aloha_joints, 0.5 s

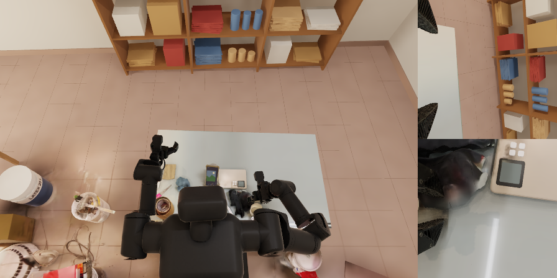R joints 2 -48 20 -102 -87 66 -38, 258 -295 19, 6 9 -99, 11 -99 -8, 33. L joints -10 10 -3 -105 7 53 -6, 597 218 188, 82 -14 -56, -17 -99 1, 95. Camera -89 -36 1516, 46 0 -89, -2 -100 -2
[-0.174, 0.173, -0.044, -1.826, 0.124, 0.926, -0.108, 1.00, 0.037, -0.836, 0.350, -1.773, -1.512, 1.148, -0.655, 0.35]

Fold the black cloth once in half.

[-0.174, 0.173, -0.044, -1.826, 0.124, 0.926, -0.108, 1.00, 0.037, -0.831, 0.350, -1.779, -1.522, 1.150, -0.672, 0.00]
